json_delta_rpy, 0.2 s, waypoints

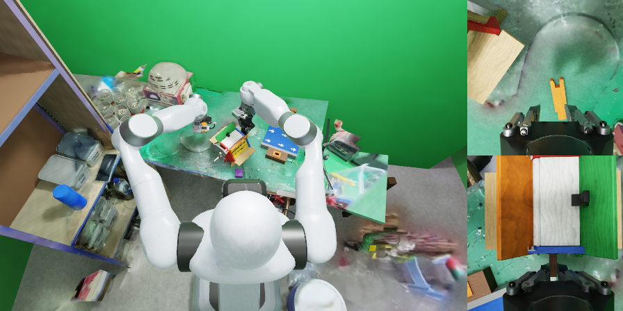R 620 -52 96, -7 7 -99, 71 70 0, 12. L 692 157 107, 40 -4 -91, 10 99 0, 40. Camera -128 30 1247, 48 -2 -88, -2 -100 1

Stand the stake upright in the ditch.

{"right": {"position": {"x": -0.1, "y": 0.1, "z": 0.1}, "grip": 0.00}, "left": {"position": {"x": 8.0, "y": 0.7, "z": -16.9}, "rotation": {"roll": -0.4, "pitch": 0.9, "yaw": 1.9}, "grip": 0.46}}
